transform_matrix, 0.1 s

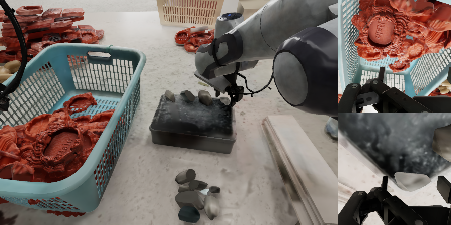R 707 -224 97, 9 -15 -99, 82 58 -1, 73. L 344 366 390, 47 1 -88, -2 100 0, 88. Camera -4 36 672, 75 -4 -66, -5 -100 0
right matrix: -0.572 0.816 0.087 0.707 0.802 0.579 -0.147 -0.224 -0.170 -0.014 -0.985 0.097; gripper: 0.073
left matrix: -0.883 -0.017 0.469 0.344 -0.015 1.000 0.009 0.366 -0.469 0.001 -0.883 0.390; gripper: 0.088

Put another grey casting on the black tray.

right matrix: -0.571 0.816 0.089 0.705 0.803 0.578 -0.146 -0.225 -0.171 -0.012 -0.985 0.098
